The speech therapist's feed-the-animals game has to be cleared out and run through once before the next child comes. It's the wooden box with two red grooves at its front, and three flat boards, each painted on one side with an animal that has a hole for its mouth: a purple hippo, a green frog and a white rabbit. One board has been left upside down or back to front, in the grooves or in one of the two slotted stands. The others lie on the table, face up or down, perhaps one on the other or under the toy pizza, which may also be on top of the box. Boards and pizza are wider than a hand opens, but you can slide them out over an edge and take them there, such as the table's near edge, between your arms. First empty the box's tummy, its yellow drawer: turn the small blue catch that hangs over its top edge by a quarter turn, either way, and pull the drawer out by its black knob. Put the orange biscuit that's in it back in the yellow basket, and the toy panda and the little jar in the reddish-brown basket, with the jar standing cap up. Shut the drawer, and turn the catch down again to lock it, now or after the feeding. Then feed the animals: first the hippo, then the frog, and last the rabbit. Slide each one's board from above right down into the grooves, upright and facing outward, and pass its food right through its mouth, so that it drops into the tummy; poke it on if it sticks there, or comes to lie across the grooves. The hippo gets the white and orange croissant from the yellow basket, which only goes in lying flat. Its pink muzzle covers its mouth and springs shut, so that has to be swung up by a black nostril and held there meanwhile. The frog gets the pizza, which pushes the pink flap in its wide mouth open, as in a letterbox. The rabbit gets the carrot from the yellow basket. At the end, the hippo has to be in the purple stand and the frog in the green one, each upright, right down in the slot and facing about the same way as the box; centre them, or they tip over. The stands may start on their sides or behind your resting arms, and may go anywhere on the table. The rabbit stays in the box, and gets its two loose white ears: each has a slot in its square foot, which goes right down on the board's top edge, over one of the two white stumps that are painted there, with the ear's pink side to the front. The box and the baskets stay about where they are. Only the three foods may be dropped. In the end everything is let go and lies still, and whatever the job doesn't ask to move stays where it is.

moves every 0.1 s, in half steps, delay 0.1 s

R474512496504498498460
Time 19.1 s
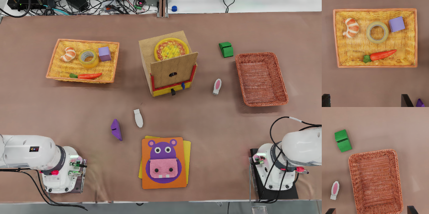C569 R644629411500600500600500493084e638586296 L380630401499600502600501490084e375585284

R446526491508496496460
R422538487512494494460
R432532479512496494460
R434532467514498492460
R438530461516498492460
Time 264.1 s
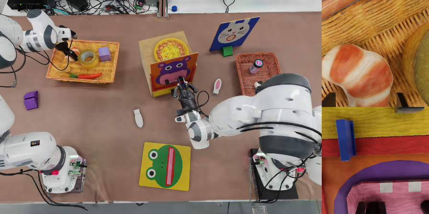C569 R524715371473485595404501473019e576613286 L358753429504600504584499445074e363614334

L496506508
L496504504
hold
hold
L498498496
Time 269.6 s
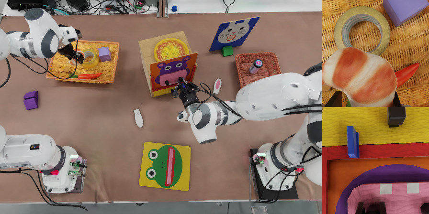C569 R524715369474527593404501472019e598595288 L385722399501599512594503467060e375588297

R510476474478502494490 L563476455512484494490
R510476472476502494490 L569476449514482494490
R508476474480502496490 L556478461512486494490
R508474474480502496490 L559478459512486494490
R508474476478502496490 L561478457512484494490
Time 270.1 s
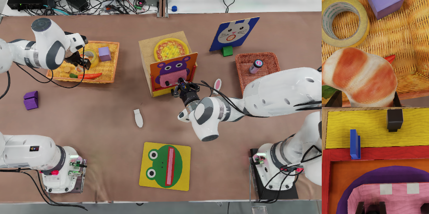C569 R524715368474535590404501472019e602593288 L394720390501599515597503475060e377585288

R508472476476502494490 L569478451514482494490
R508474478480502496490 L558480463512486496490
R508472478480502496490 L561480459514488496490
R506474478478502496490 L561482459514486496490
R506472478476502496490 L569484453514484496490
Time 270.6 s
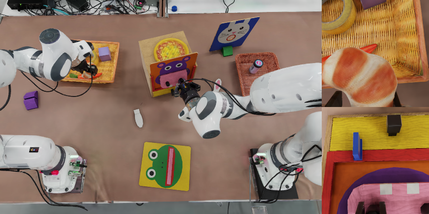C569 R525714366476544586404502472019e607591288 L405719378500598519599503485060e379584278

R506474482480502498490 L556484465512488496490
R506472482480502498490 L558484463514488496490
R504474482480502498490 L560486463514488496490
R504472482478502498490 L569488455514486496490
R504472484482502498490 L558486467514490496490
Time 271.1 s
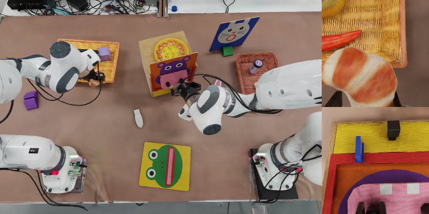C569 R525713365478553582404502472019e610589288 L416720367498598522600503495060e382584270

R504472484482502498490 L560488465514488496490
R504472484482502498490 L564490465514488496490
R504472484480502498490 L573496457514486496490
R504472484482500500490 L562492469514490496490
R502472486482500500490 L564494469514490496490
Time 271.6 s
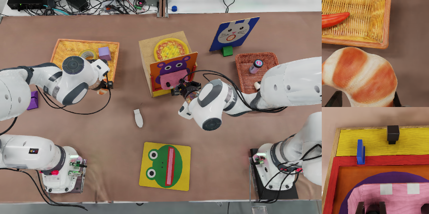C569 R525713365479559578404503473019e612589288 L425722358496597525600503504060e384585264

R502472486482500500490 L566496469514490494490
R502472488482502500490 L576500463514488494490
R502472488484502502490 L564498475512492494490
R502472488486500502490 L568498477512492496490
R502472490484500502490 L572500479514490494490
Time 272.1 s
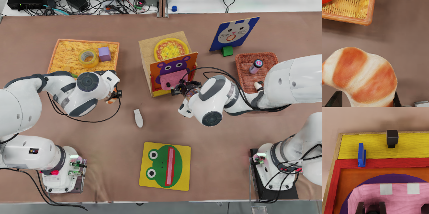C569 R526712364481565574404503473019e615588288 L436726346494596528599503512060e388586260

R502470490482500500490 L584502475514488494490
R502470490484500502490 L576498485512492494490
R502470490486500502490 L586496487510494494490
R500470492486502502490 L590494493510494492490
R500470492486502502490 L594494493508494492490
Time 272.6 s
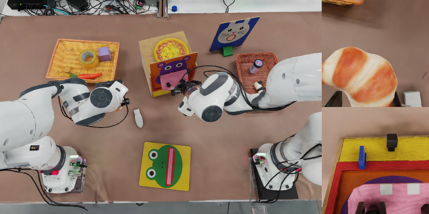C569 R526712363482570570404503473019e616587288 L444730339490594533598503520060e393587257

R500470492488500502490 L594494493506496490490
R500470492490500504490 L586492495504496490490
R500470492490500504490 L580490497502498490490
R500470494488500504490 L576490499500498492490
R500470494488500504490 L572488501500500492490
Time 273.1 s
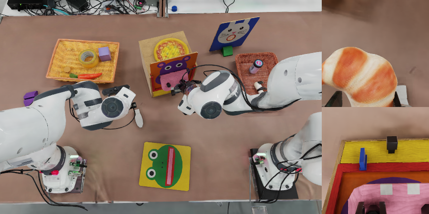C569 R526711363484573567404503473019e617587288 L451732336490593536597502524060e398588257

R500472494490500504490 L572486501500500492490
R500474496494500504490 L570486501498500490490
R500476496 L570486499498500490490
R500478496496500502490 L570486499498500490490
R500482496 L566484501498500492490
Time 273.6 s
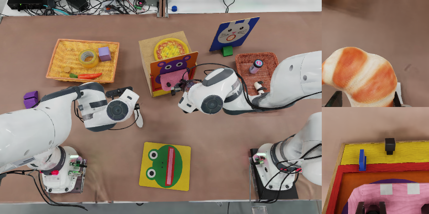C569 R526709363483576563404501473019e619587287 L454733334489592536597502525060e400589257

R500486496 L562482503498502492490
R500492498 L560480505498502490490
L558478505498502490490
R500504498 L556478505498502490490
R500506498 L556478505498502490490
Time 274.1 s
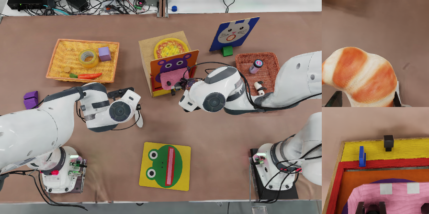C569 R526706363482576563404500473019e621586286 L456733334489592537597502526060e401590257

R500506498 L550482503498502492490
R500506496 L534490498496502494490
R500506498 L518498494496500496490
R500506498 L504504492
R498506498 L498506492e492494520
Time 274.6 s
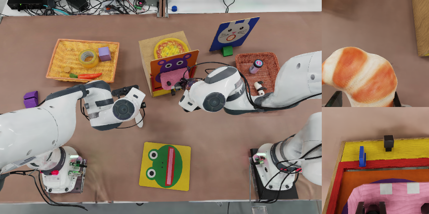C569 R526706363483576563404500473019e621586286 L462730335492593537597498525060e401589258

R498506498 L496504494e494494516
R498506498 L496504496
R498506498 L496502500
R498506498 L496500502
R498506498 L496500504
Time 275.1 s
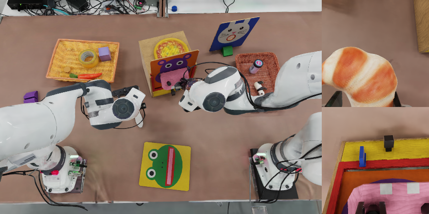C569 R526706363483576563404500473019e621586286 L463731334493593535597498525060e401589261

R498506498 L496500502
R498506498
R498504498
R498504498
R498502498496500498490 L518506490502498500490
R498500498490500498490 L538512480502496500490
R498498498490500496490 L564520473504494500490
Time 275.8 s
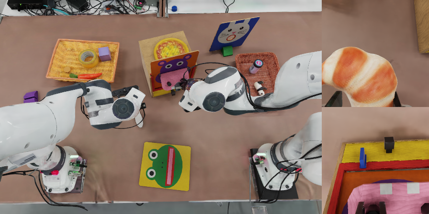C569 R526707362483577562404501473019e621586287 L463731334493593535597498526060e401589261

R496496500490500498490 L586520475506492500490
R496492500490500500490 L596520479506490500490
R496492500494500500490 L574514493508492502490
R496490502494500500490 L572520499510492504490
R496490502494500500490 L574526499512490504490
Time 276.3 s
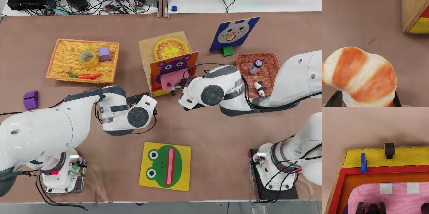C569 R526707362486581556404501473019e621586287 L478734326494594534596496529060e410592261

R496488502492500500490 L586532495512490504490
R496488504 L572530501510492506490
R496486504494500502490 L576534501510492506490
R496484504494500502490 L582538501510492506490
R496484504494500500490 L594540499508492504490
